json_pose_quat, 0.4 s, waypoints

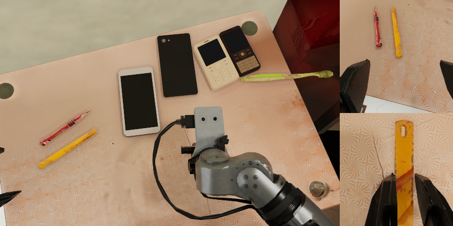R 262 -113 12, 46 -8 -89, -17 -99 0, 21. L 280 240 71, 22 -78 -59, -96 -28 2, 79. Camera 98 -10 735, 32 -7 -94, -22 -98 0
{"right": {"position": [0.262, -0.113, 0.012], "rotation": [0.019, 0.967, -0.083, 0.238], "gripper": 0.021}, "left": {"position": [0.280, 0.240, 0.071], "rotation": [0.278, 0.715, -0.532, 0.358], "gripper": 0.079}}

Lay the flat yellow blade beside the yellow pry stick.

{"right": {"position": [0.261, -0.108, 0.044], "rotation": [-0.001, 0.971, 0.024, 0.238], "gripper": 0.011}, "left": {"position": [0.280, 0.240, 0.072], "rotation": [0.274, 0.717, -0.533, 0.357], "gripper": 0.080}}
